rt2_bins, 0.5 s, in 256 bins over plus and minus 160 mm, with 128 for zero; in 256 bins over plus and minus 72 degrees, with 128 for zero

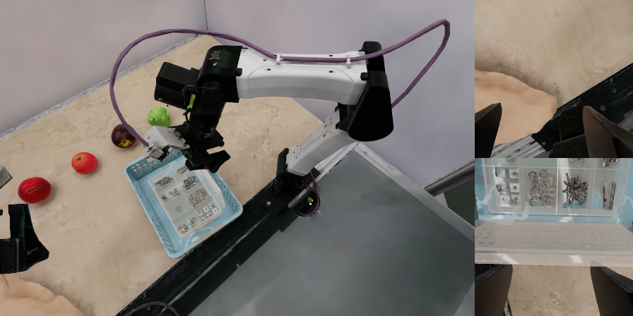R 162 -133 169, 2 43 -90, 100 -8 -2, 70. L 196 240 231, 29 -25 -92, -61 -80 2, 71. Camera -105 -5 689, 36 -32 -88, -66 -75 0

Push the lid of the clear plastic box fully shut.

0 134 177 108 127 128 128 52 128 127 128 127 128 127 50
